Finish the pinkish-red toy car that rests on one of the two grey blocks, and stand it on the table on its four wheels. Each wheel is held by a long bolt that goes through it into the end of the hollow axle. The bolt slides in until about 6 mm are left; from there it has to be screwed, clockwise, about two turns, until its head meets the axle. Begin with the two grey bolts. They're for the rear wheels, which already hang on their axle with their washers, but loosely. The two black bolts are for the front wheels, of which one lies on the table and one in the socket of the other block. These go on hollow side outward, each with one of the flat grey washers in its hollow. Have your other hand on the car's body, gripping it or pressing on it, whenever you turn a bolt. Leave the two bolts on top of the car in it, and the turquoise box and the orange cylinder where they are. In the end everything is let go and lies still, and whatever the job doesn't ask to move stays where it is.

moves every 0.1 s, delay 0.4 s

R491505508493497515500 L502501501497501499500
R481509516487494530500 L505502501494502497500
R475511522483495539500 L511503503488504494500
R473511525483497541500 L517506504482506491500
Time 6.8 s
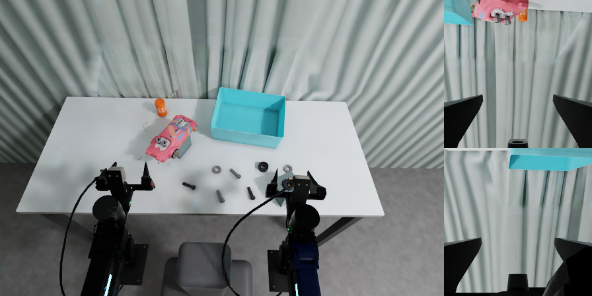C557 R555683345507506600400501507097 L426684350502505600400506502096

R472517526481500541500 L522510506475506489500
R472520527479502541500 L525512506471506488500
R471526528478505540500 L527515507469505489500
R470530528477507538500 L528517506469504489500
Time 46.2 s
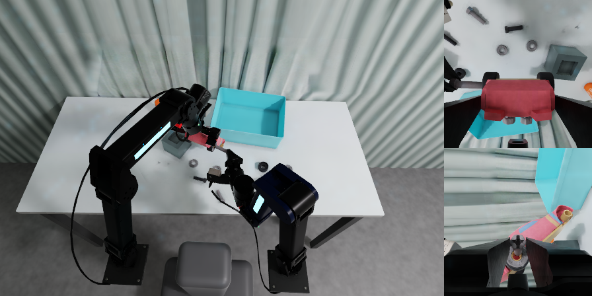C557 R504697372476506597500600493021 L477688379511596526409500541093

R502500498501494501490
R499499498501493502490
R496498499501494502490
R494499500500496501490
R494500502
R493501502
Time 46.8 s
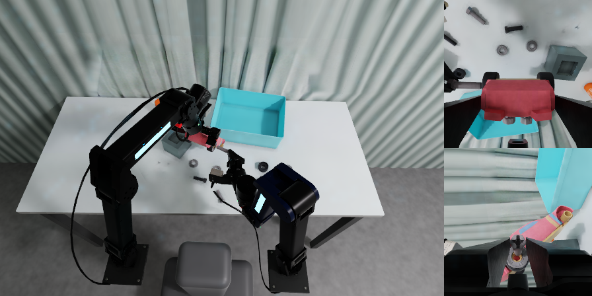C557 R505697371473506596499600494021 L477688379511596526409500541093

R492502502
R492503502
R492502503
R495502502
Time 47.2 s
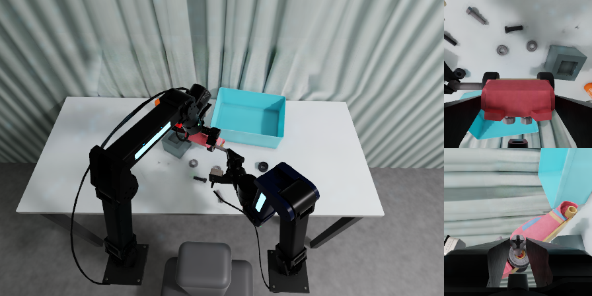C557 R504696372469504595498600495021 L477688379511596526409500541093

R497501501
R498501500 L502501499
R498501500 L502501499
L502500499
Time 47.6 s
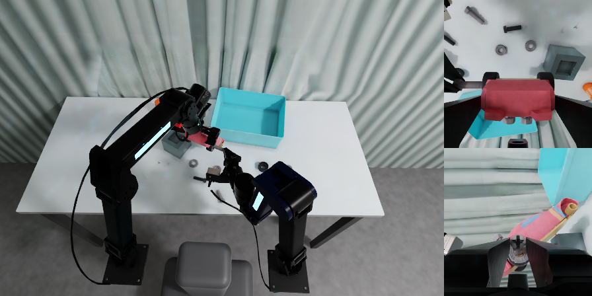C557 R501696373469505595498600494021 L477688379510596527408499540093

hold
hold
hold
hold
hold
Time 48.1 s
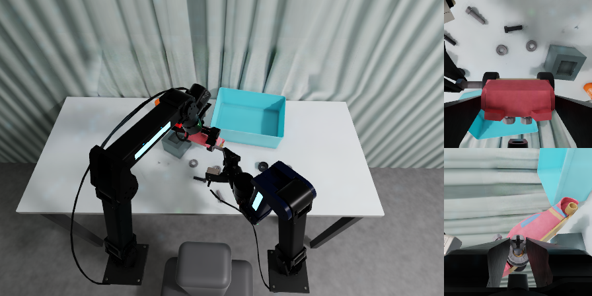C557 R501697373469505595498600494021 L478688379511596526409500541093

hold
R497500501
R493500503
R492500504
R493500503
R495500502
R495500503
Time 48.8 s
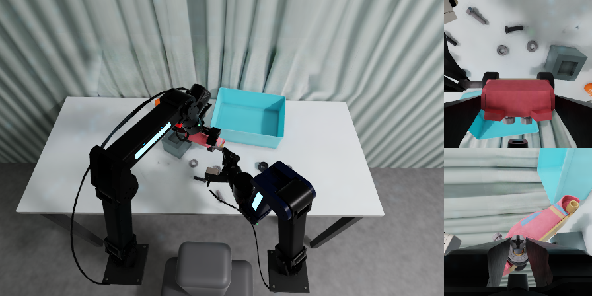C557 R500697373468505595498600494021 L478688379511596526409500541093

R494500503
R495500503
R498500501
R499500501
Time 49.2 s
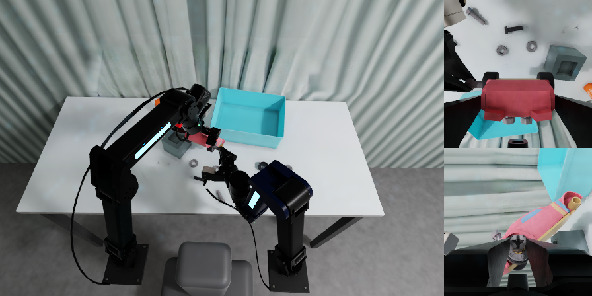C557 R497697374468505595498600494021 L477688379511596526409500541093

R500500500
hold
R500500500500500500519
R500500500500500500519
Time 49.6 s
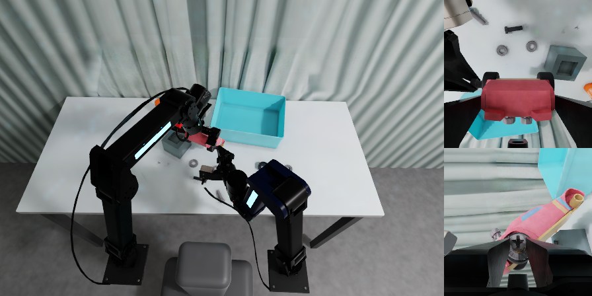C557 R496697375468505595498600494021 L477688379511596526409500541093

R500500500500500500516
hold
hold
hold
hold
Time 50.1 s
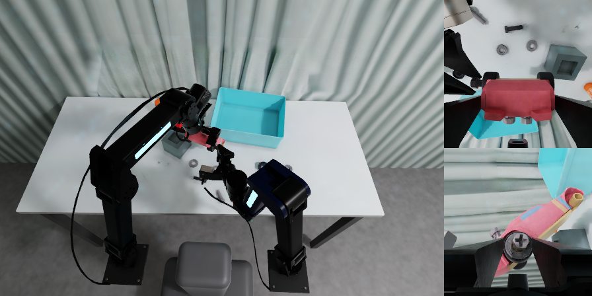C557 R496697375468505595498600494037 L478688379511596526409500541093

R501500500505489494500
R501500499509477488500
R499499498512469485500
R495498496514466484500
R494499495516466485500
R494500495517467485500
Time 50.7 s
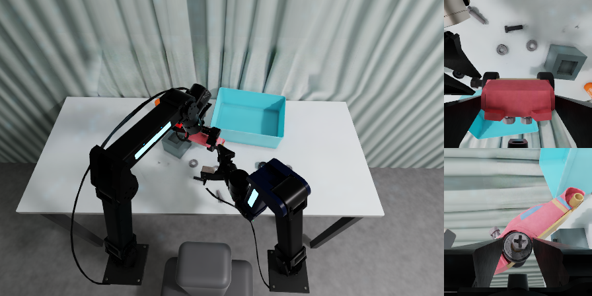C557 R496697376461504592502600496038 L478688379511596526409500541093

R494501494518467486500
R495504494517467487500
R497506494510478492500
R498506494503490496500
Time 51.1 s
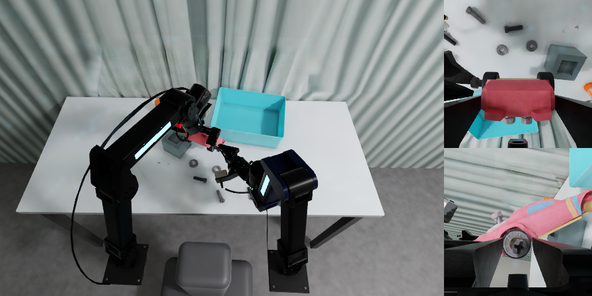C557 R496696376426499567518596521038 L478688379511596526409500541093

R498505497
R500504499
R500503500
R500503500
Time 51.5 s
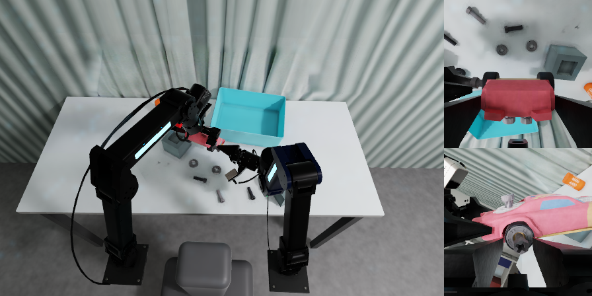C557 R495696375409498542518589541038 L478688379511596526409500541093

hold
hold
hold
hold
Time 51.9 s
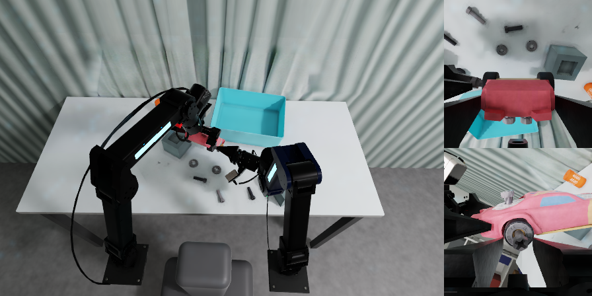C557 R495697375409499542518590541038 L478688379511596526409500541093

R500500500500500500461
R500500500500500500461
R500500500500500500475
R501500500500500500482
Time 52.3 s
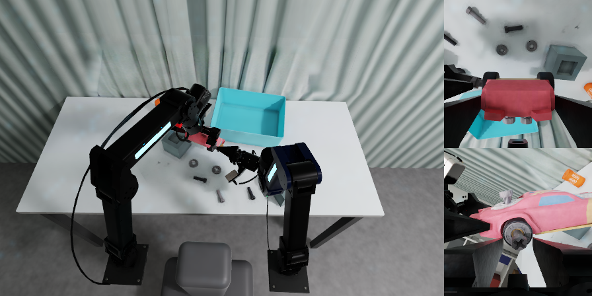C557 R495697375409499542518590540038 L478688379511596526409500541093

R499500501500500500482
R497500502500500500482
R496500502
R495500502
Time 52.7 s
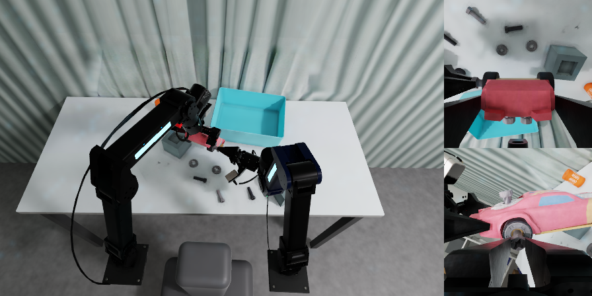C557 R495697375409500542518590540018 L478688379511596526409500541093

R495500503
R495500503
R497500502480501510490
R499501501460500519490
R499500501446500526490
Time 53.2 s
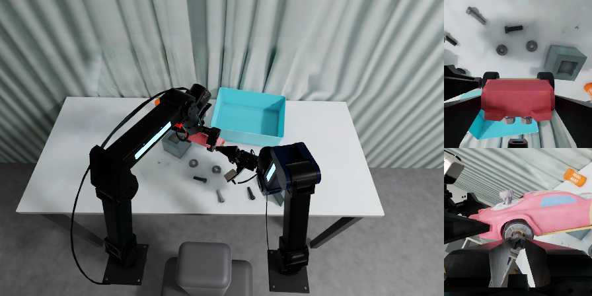C557 R494697375409500542518590540018 L478688379511596526409500541093

R499500500442500528490
R499500500441500528490
R499500501441500528490
R499500501441500528490
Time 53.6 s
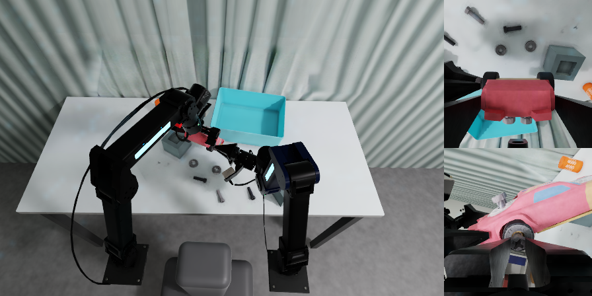C557 R493697376409500542506599513018 L477688379510596526409499540093

R500500500441500529490
R500500500441500529490
R499499500441500529490
R499499501442500528490
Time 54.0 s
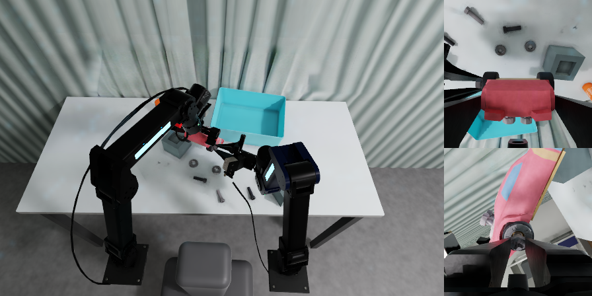C557 R493697377409500542472574439018 L477688379510596526409499540093

R499499501442500528490
R500500501442500528490
R500499501442500528490
R500499501442500528490
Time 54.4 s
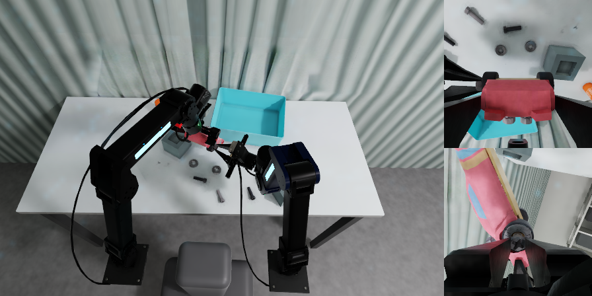C557 R493698377409501542458513410018 L477688379510596526409499540093

R500500501442500528490
R499500501442500528490
R499500501442500528490
R499500501442500528490
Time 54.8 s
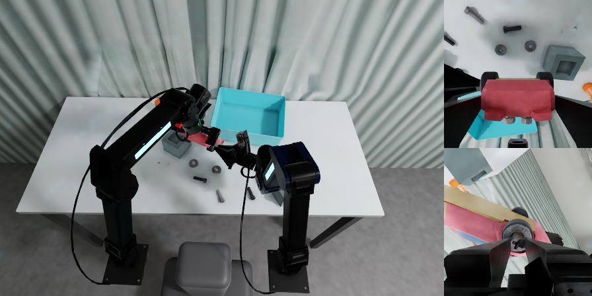C557 R493698377409501542466439428018 L477688379510596526408499540093

R500500501443500528490
R500500501443500528490
R500499501443500528490
R499500501443500528490
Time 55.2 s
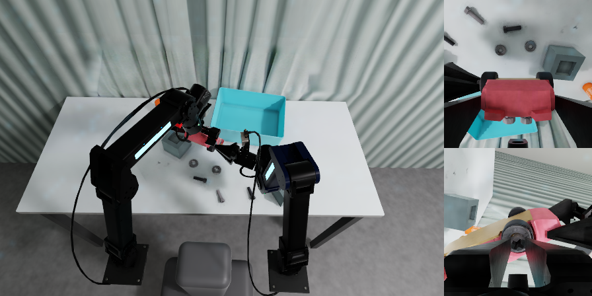C557 R492699376409501541494401490018 L477688379510596526409499540093

R499500501443501528490
R499500501442501527490
R500499502442501527490
R500500502462501518490
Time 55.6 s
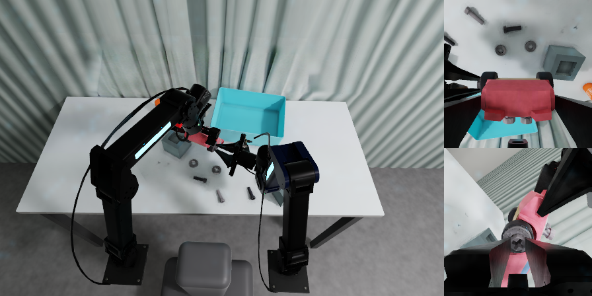C557 R492699376409500541525422557018 L477688379510596526409499540093

R500500501482501509490
R500500501495501503490
hold
R500500501500500500521
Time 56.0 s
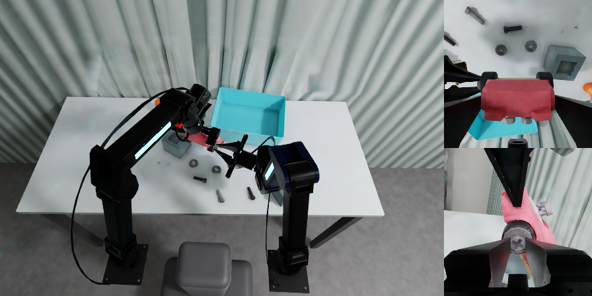C557 R492698375409500541541484590018 L477688379511596526409499540093

R500500501500500500521
R501500500500500500518
L497500501
R502500500540501481500 L497500501
